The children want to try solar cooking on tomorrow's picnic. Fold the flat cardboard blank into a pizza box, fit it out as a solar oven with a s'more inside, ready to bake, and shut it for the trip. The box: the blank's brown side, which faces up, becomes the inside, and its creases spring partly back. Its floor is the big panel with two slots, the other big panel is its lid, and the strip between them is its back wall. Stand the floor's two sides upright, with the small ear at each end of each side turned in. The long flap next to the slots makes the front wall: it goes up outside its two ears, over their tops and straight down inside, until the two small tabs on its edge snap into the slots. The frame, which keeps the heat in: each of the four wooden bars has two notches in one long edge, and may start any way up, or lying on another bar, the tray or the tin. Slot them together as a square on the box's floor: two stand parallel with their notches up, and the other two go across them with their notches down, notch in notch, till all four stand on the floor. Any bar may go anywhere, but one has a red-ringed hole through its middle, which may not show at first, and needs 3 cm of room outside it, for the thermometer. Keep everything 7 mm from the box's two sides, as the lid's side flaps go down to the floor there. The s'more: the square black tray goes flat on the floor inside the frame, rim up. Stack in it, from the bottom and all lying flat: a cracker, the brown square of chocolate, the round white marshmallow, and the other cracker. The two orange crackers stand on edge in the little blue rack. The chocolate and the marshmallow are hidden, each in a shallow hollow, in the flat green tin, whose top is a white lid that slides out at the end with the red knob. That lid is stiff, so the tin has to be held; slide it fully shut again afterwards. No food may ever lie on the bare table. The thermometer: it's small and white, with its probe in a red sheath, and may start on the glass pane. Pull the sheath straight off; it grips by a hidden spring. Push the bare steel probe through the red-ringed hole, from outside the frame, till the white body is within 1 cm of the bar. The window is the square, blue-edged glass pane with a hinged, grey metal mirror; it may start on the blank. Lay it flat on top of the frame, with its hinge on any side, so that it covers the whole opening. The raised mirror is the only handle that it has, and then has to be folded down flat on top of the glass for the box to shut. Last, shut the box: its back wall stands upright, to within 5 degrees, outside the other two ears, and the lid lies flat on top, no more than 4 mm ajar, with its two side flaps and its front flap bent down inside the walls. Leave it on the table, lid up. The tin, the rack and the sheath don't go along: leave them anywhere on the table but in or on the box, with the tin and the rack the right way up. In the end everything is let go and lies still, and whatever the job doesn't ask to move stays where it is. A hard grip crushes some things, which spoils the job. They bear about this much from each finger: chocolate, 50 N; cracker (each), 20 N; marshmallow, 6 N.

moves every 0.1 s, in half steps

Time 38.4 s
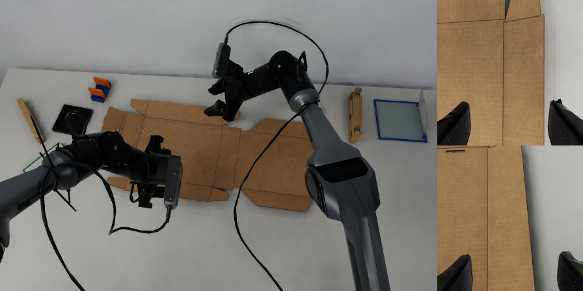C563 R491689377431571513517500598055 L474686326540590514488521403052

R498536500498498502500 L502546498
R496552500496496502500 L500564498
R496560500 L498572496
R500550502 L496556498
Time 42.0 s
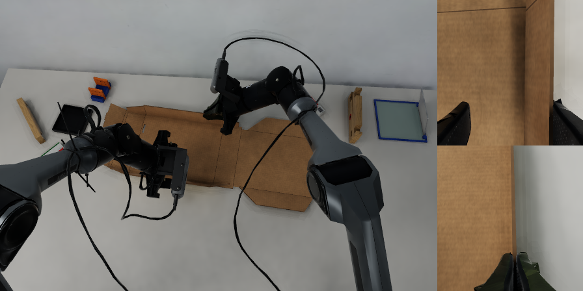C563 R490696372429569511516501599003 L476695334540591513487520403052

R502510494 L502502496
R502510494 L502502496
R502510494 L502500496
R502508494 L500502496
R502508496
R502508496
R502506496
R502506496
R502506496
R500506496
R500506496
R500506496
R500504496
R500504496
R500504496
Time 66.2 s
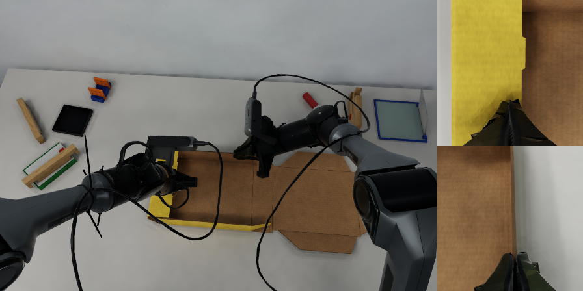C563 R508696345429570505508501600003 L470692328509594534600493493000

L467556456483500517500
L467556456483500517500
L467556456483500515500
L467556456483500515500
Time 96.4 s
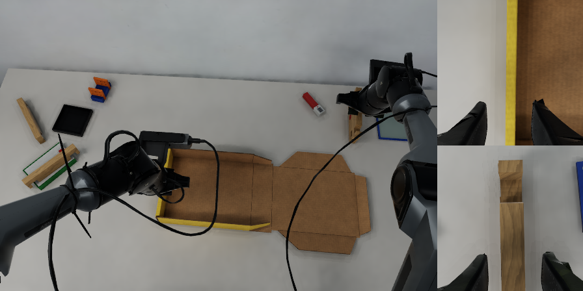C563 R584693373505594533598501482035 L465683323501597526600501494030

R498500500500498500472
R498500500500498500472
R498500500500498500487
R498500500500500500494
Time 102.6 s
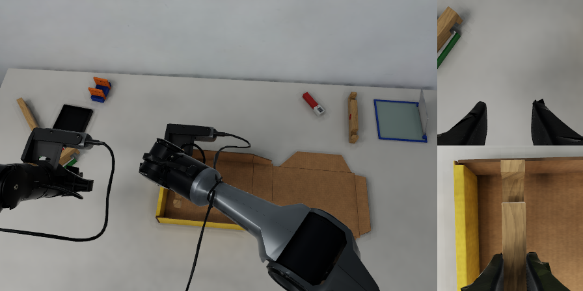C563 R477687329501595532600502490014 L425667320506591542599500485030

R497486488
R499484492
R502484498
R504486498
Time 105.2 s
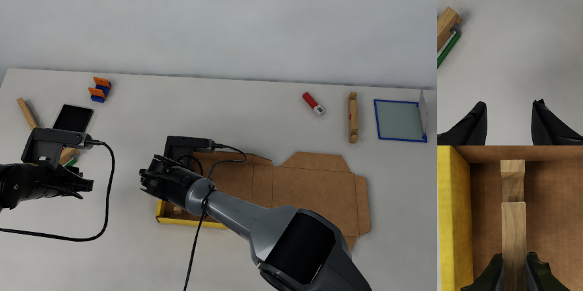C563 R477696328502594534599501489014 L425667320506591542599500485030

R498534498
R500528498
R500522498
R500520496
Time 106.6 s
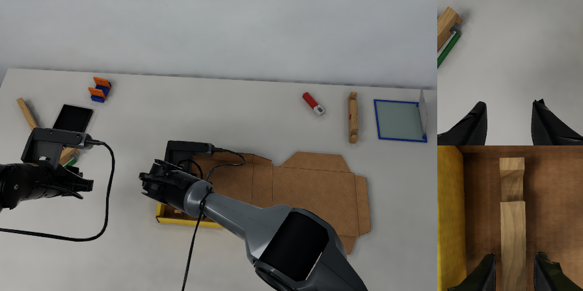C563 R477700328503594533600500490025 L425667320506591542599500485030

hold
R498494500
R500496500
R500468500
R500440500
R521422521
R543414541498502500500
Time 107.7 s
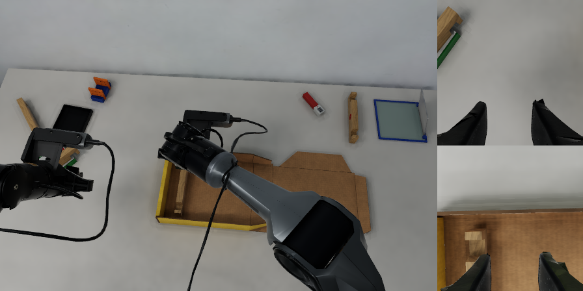C563 R486689338503595532599500490031 L425667320506591542599500485030

R549488537
R555486544498502502500
R563484550
R551486539
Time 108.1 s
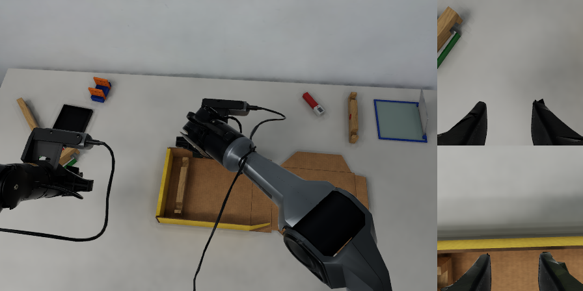C563 R495689344505595530599498489031 L425667320506591542599500485030

R553484539498502502507
R557484542498500504507
R563482548
R551484537
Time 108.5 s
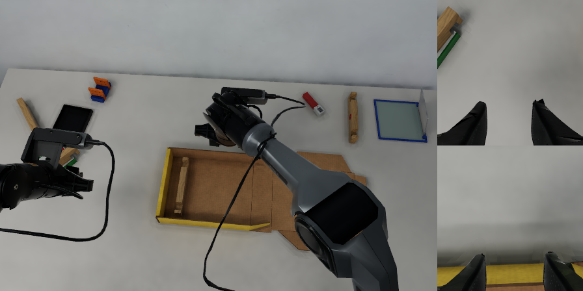C563 R505689351505596528599498489037 L425667320506591542599500485030

R553482537
R557482538
R567482544502500504500
R550484533
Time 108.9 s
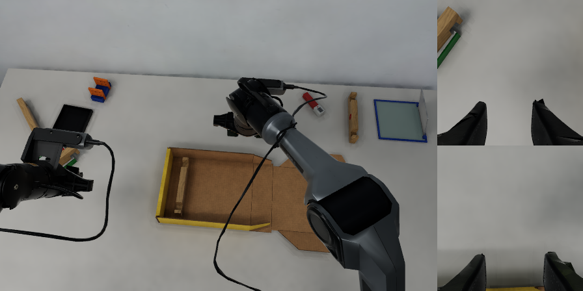C563 R514688356505596527599498489037 L425667320506591542599500485030

R554482533502502504507
R560482534502502504507
R569482538
R554484531
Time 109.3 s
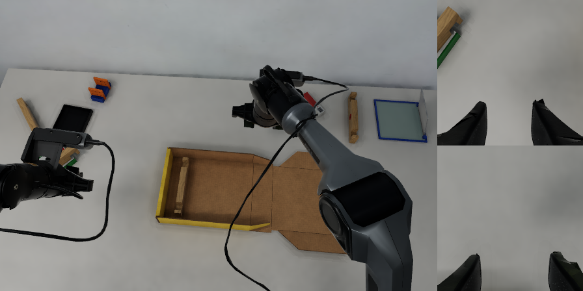C563 R524687361505596527599498488044 L425667320506591542599500485030

R558484528504500504500
R564484528504500504500
R572484529504500506500
R558484522504502504500
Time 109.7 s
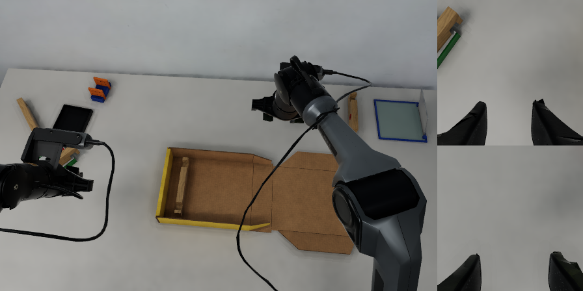C563 R536687365504596527599499487044 L425667320506591542599500485030

R560482522504500504507
R566482522506500504507
R574480523506500504500
R559480520506502504500
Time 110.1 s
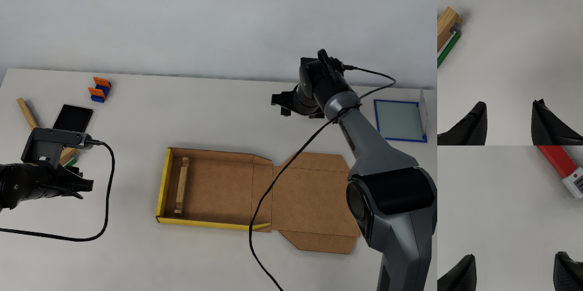C563 R547687368504596527599500487050 L425667320506591542599500485030

R561482516
R567480516506500502500
R577478519508500501500
R561478516508500501500
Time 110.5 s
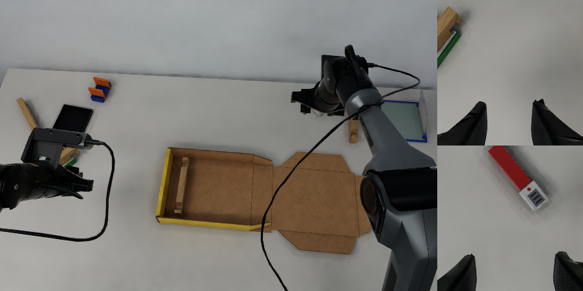C563 R558686370504596528599500486050 L425667320506591542599500485030

R563478514508500501507
R569478511508500503507
R575478511508500503500
R561480510506502502500
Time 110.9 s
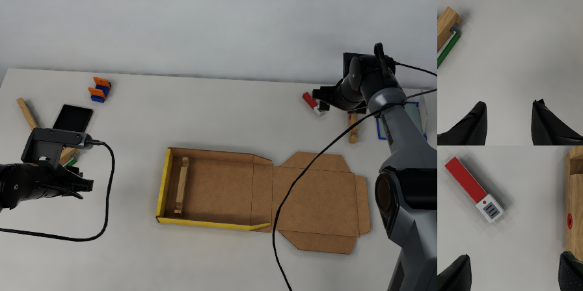C563 R569685371504596529599501486057 L425667320506591542599500485030

R551480509506502502500
R543480507508500501500
R540482505506500502500
R538484503506500502500
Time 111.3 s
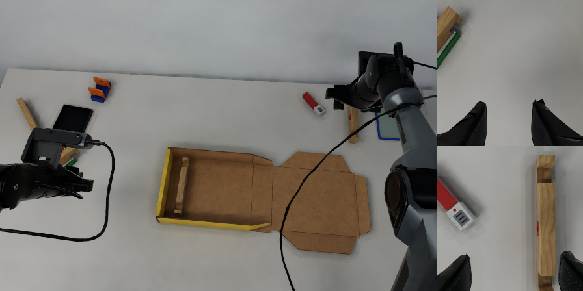C563 R575685371504595530599500486057 L425667320506591542599500485030

R532484504
R526484504506502502500
R522482505506502502500
R520482507506502502500
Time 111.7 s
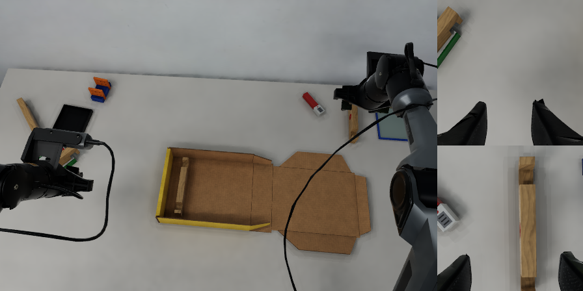C563 R580685371504595530599500486057 L425667320506591542599500485030

R520482507506500502500
R520482507506500502500
R516484505506500502500
R510484505506502502500
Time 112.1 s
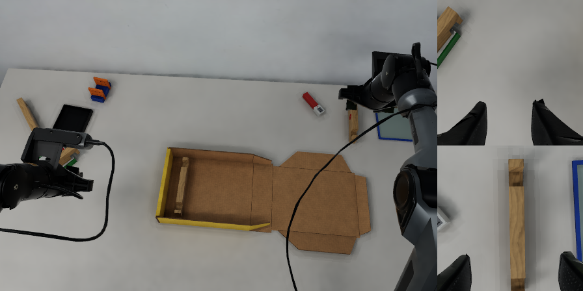C563 R582684371504595531599500486057 L425667320506591542599500485030

R506484506506502502500
R504486506
R504486506
R504486506
R502488504
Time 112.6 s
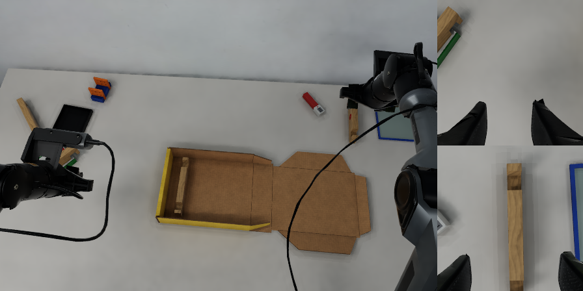C563 R583684371504595532599500485057 L425667320506591542599500485030

R502490502
R500494502
hold
hold
hold
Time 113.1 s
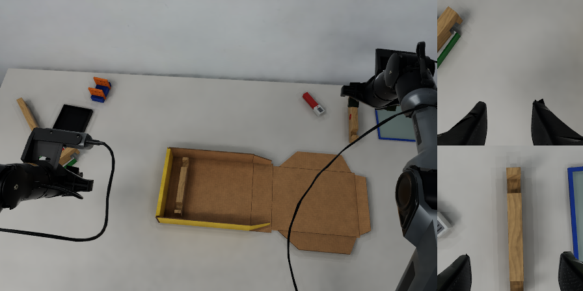C563 R583682372504594533599501485057 L425667320506591542599500485030

R503530508500498500484
R503552514500498500484
R505566516498500500492
R503574510496500500492
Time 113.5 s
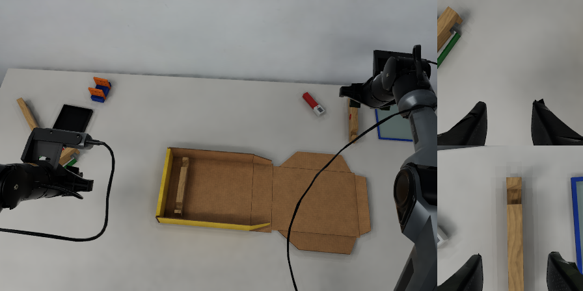C563 R583685374504593536599501486042 L425667320506591542599500485030

R502570506494500500492
R502558504
R502550502
R500538500
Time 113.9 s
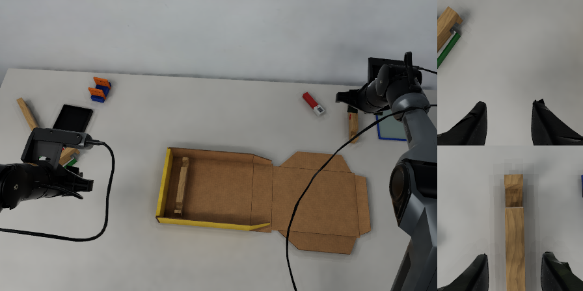C563 R584693376504594535599501486034 L425667320506591542599500485030

R500536498
R500536496
R500538496
R500540496
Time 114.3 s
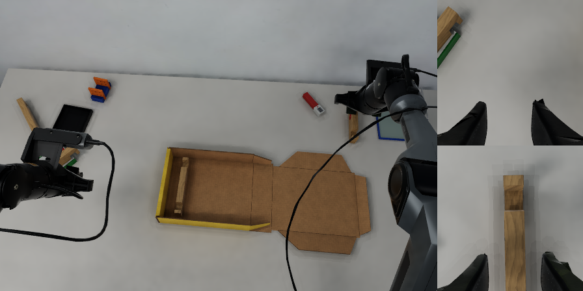C563 R584696376504594535599501486034 L425667320506591542599500485030

R500540496
R500534494
R500528494
R500524494
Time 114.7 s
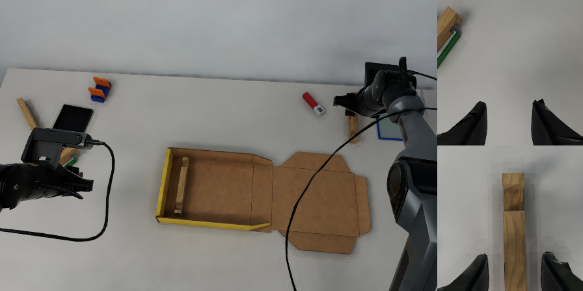C563 R584698376504594535599501486034 L425667320506591542599500485030

R500522494
R499520492
R500520494496500500473
R500516494496500500473
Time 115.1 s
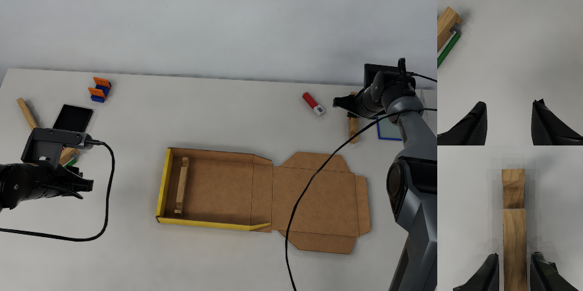C563 R584699376504594534599501486017 L425667320506591542599500485030

R500512496498500500487
R498508496498500500494
R498508496498500500494
R498508496498500500494
R498506496
R498506498
R498506498
R498506496
R500506496
R500506498
R500506498
R498506498
R498490498
R500476496
R484452493
R469428492
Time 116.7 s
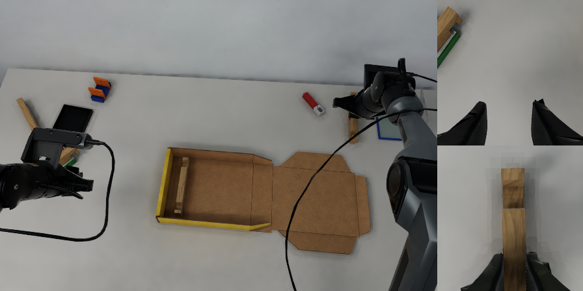C563 R583699375504595532599501485014 L425667320506591542599500485030

R443426490498500502490
R423428493
R412436496504498500490
R437452494
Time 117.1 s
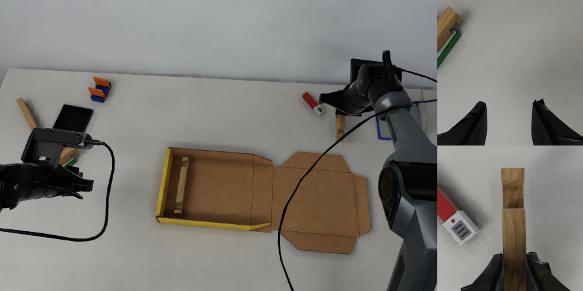C563 R572693373502595531599502486014 L425667320506591542599500485030

R439458486
R433458480502498500490
R424454479
R441456486
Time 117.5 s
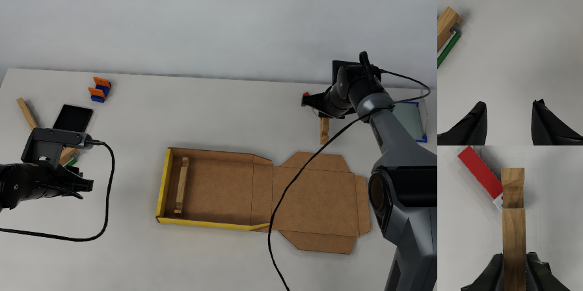C563 R561691370502596529599502487014 L425667320506591542599500485030

R441458482502500500490
R434458476
R426456471502500498490
R442458478
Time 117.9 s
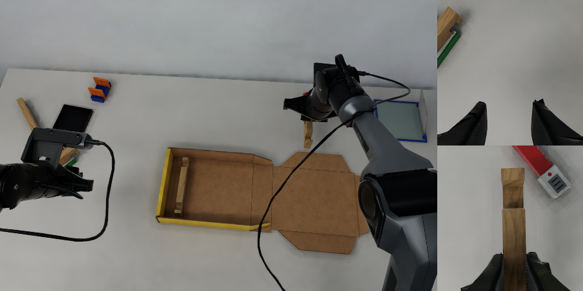C563 R550689367502596528599502487014 L425667320506591542599500485030

R442456476
R438456468502500500490
R433456462
R448458471
